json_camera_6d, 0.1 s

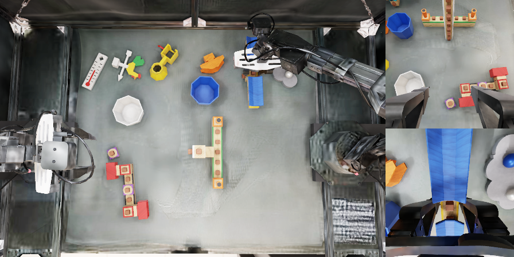R 192 -180 835, -1 9 100, 100 -1 1, 31. L -230 54 590, 57 8 81, 0 100 -9, 55. Camera 864, 1 -10 -100
{"right": {"position": [0.192, -0.180, 0.835], "rotation": [-0.015, -0.996, 0.091, 1.000, -0.014, 0.011], "gripper": 0.031}, "left": {"position": [-0.230, 0.054, 0.590], "rotation": [0.818, -0.050, -0.572, -0.004, 0.996, -0.094], "gripper": 0.055}}

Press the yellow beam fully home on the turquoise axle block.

{"right": {"position": [0.191, -0.178, 0.840], "rotation": [-0.009, -0.996, 0.089, 1.000, -0.008, 0.008], "gripper": 0.017}, "left": {"position": [-0.231, 0.054, 0.590], "rotation": [0.819, -0.051, -0.572, -0.004, 0.995, -0.095], "gripper": 0.055}}
